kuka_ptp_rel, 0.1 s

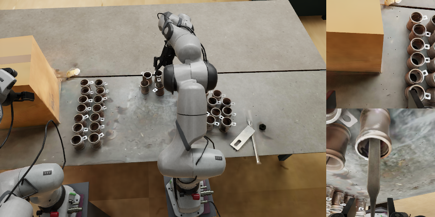R joints -6 48 0 -65 25 74 31, 590 -244 173, -55 47 -69, -64 -77 -1, 42. L joints 6 -63 7 -161 2 125 7, 346 370 383, 46 1 -89, 3 -100 1, 88. Camera -279 -165 1193, 53 -6 -84, -12 -99 0

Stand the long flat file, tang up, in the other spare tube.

R: PTP_REL {A1 -0.52, A2 2.01, A3 0.19, A4 5.22, A5 0.22, A6 -3.07, A7 1.11}
R: GRIP(41.8)
L: GRIP(88.4)
